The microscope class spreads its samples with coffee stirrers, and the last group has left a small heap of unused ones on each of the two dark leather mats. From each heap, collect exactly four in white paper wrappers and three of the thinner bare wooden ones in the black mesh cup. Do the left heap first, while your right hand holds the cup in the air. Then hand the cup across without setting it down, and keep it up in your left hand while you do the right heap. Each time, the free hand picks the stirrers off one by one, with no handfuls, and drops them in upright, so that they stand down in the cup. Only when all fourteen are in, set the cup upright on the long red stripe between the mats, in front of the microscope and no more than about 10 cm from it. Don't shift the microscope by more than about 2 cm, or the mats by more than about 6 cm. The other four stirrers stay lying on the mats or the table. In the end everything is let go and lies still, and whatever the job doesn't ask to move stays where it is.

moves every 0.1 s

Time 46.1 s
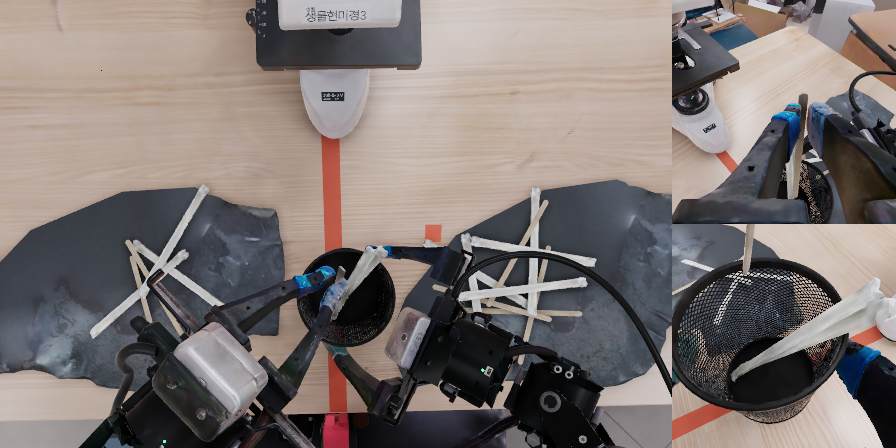C589 R504643234417540538542501591087e573598173 L506601243570525567571486431005e426593175

L508539481504499494500
L505538484502500496500
L502530489
L502524492
L502514495500501500514
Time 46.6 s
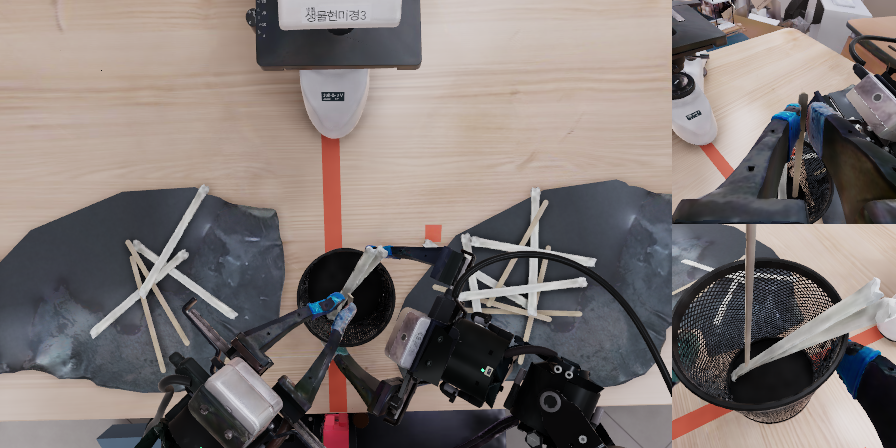C589 R504643234417540538542501591087e573598173 L507614238571518568571487431007e429595167

L502510497500501500512
L502506497499501500507
L502503498
L502502498
L502502498
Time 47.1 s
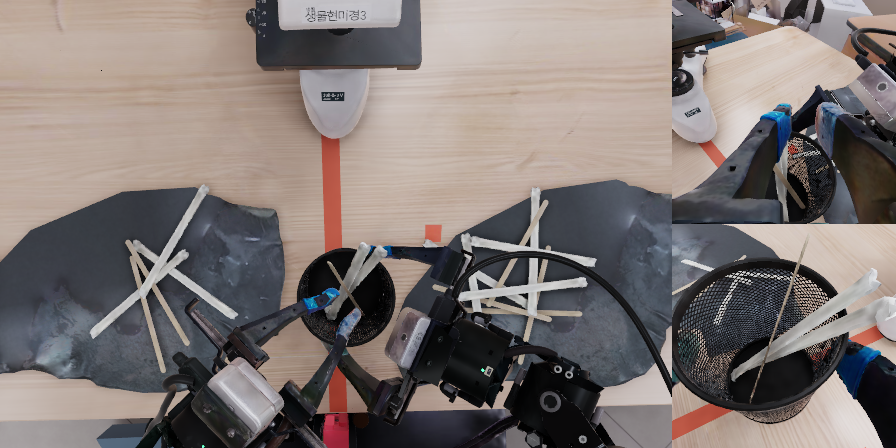C589 R504643234417540538542501591087e573598173 L507616238571518568571487430016e429595167

L502502498
L502502498
L501501499
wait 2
L496501500495499505507
L493502500489498511507
L480507505483498518505
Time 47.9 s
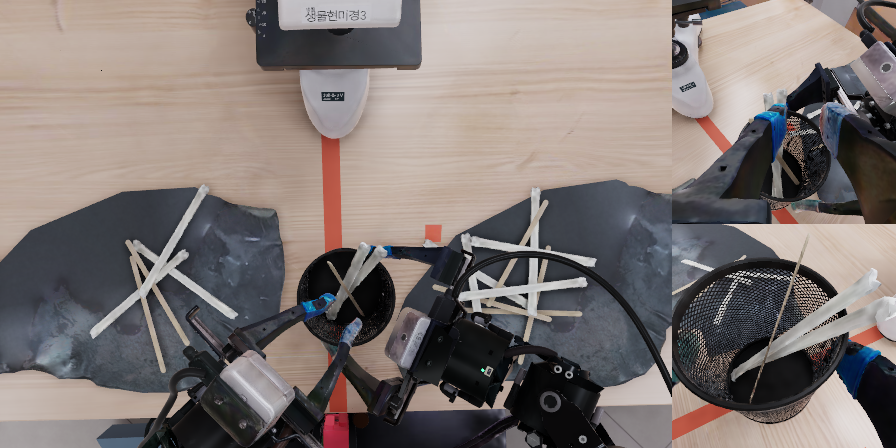C589 R504643234417540538542501591087e573598173 L506620236568536564572483433022e428594168

L468513511479498522500
L459521519480497524500
L457525521482497523500
L455532523481497523500
L453534524481497522500
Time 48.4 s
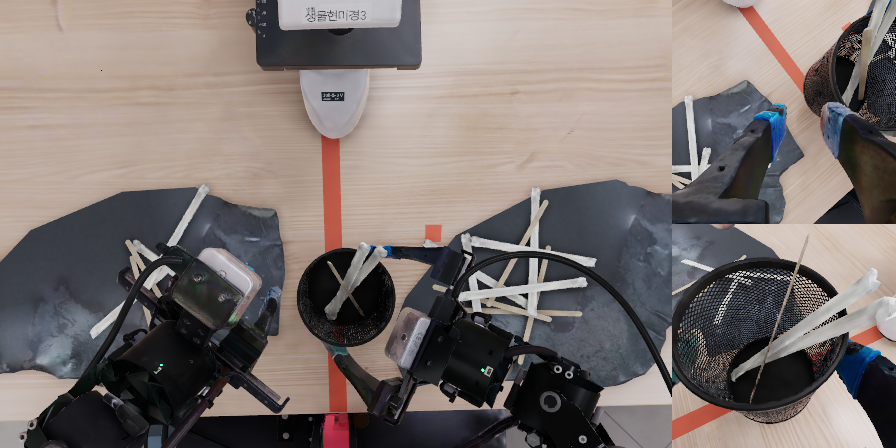C589 R504643234417540538542501591087e573598173 L485635240543580541580488441023e426591180

L455535524481496521500
L457537521481497521500
L459539520481497520500
L459542520481497520500
L466540517484498517500
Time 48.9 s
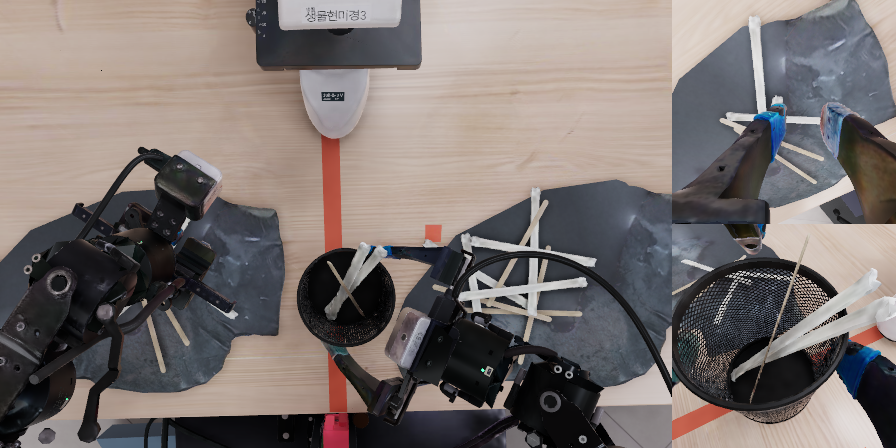C589 R504643234417540538542501591087e573598173 L464655247511599510584496447023e433593195

L473537514487498514500
L483530509492498508500
L491524506496498504500
L496512505
L499502504
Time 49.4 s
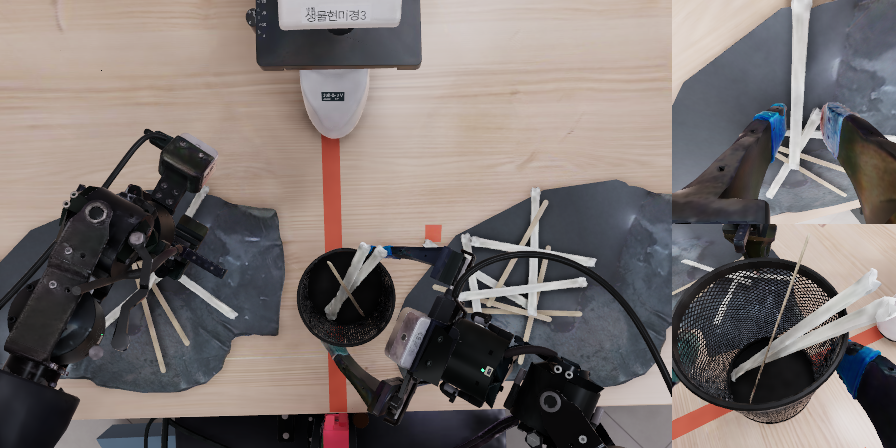C589 R504643234417540538542501591087e573598173 L458668248501600498586498449023e441594203

L500497505
L500497504
L500497504
L500497504
L500498503
hold
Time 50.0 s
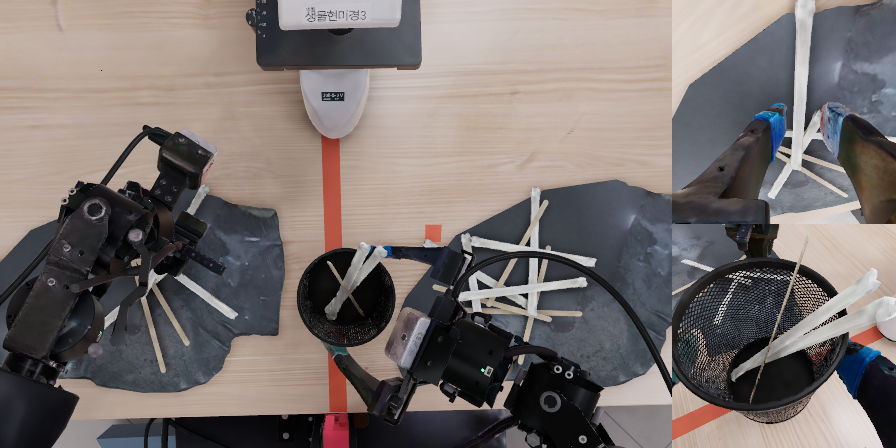C589 R504643234417540538542501591087e573598173 L458667249501600499586499449023e442594203

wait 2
L500504501
L500509501500501501500
L500513499
L501515498
L500512499
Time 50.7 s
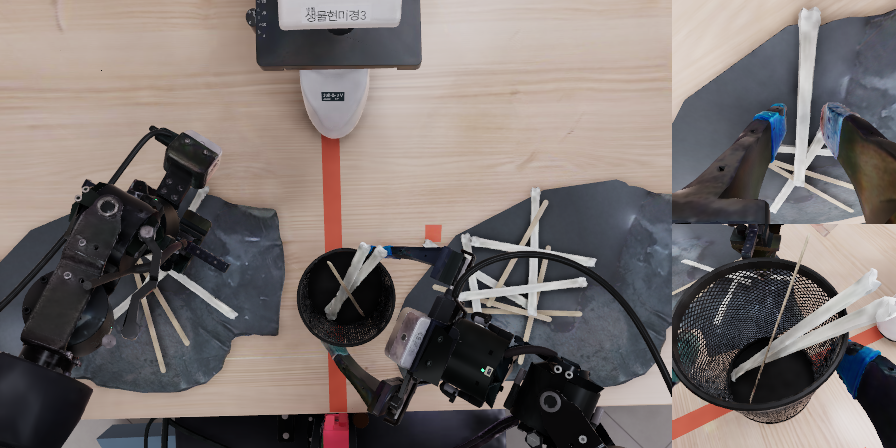C589 R504643234417540538542501591087e573598173 L458672250500600499585500448023e444595204

L499508499
L500503499500500500478
L500503499500500500478
L498503498500500500489
L498502498499500500493
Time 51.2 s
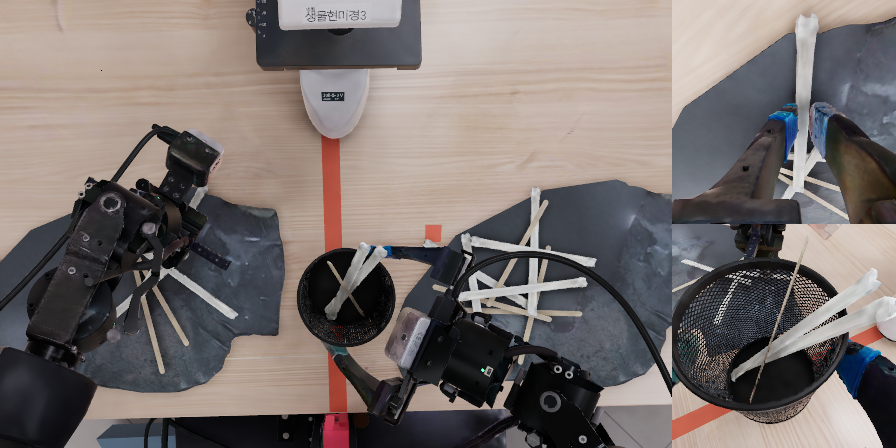C589 R504643234417540538542501591087e573598173 L458672251501600500585499447008e445595205

L499502498500500501493
L499502498500500501493
L498496499501500499493
L498490499503500497493
L500479499506500494493
